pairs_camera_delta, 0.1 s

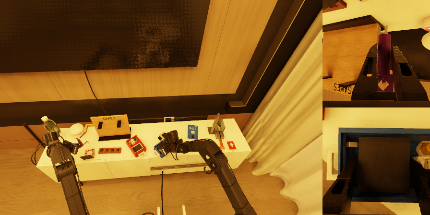R 18 267 1039, -42 20 88, 77 -44 47, 62. L -516 236 972, 25 4 97, -93 -27 26, 15. Camera 965, 1 -71 -71

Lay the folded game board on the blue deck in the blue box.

R: position x=+1 y=-3 z=-1 rotation rx=+0.3 ry=+0.2 rz=+0.3 grip=-15 | L: position x=+1 y=-12 z=+6 rotation rx=-0.2 ry=-0.2 rz=-0.1 grip=-15
